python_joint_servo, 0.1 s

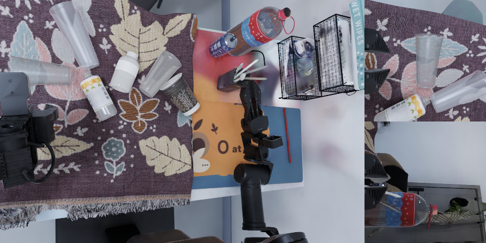R joints 23 -21 -13 -95 -28 -28 27, 469 -359 148, 95 26 16, 26 -96 5, 15. L joints -128 90 -129 -136 148 34 70, 362 284 158, 31 2 -95, 7 -100 0, 27. Camera 299 195 859, 5 -39 -92, -2 -92 39
right.servo_j([0.407, -0.362, -0.231, -1.665, -0.486, -0.496, 0.467])
right.gripper.move(0.015)
left.servo_j([-2.232, 1.565, -2.256, -2.373, 2.584, 0.593, 1.224])
left.gripper.move(0.027)

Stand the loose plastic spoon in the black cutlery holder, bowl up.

right.servo_j([0.444, -0.395, -0.222, -1.689, -0.509, -0.510, 0.441])
right.gripper.move(0.021)
left.gripper.move(0.028)
